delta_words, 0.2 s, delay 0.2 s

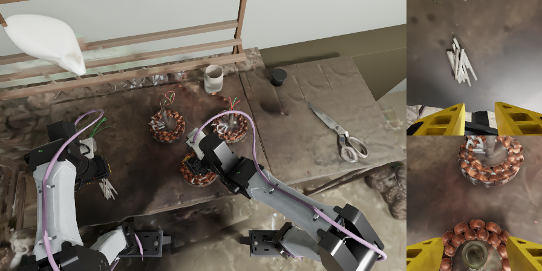R -31 732 250, -54 70 47, 70 6 71, 55. L -327 720 178, -2 100 8, 93 -1 36, 25. Camera 867, -1 92 39, 100 1 0

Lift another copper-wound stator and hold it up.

R right 11 down 16 near 9 tipnear 3 tipright 3 open 2 L open 1
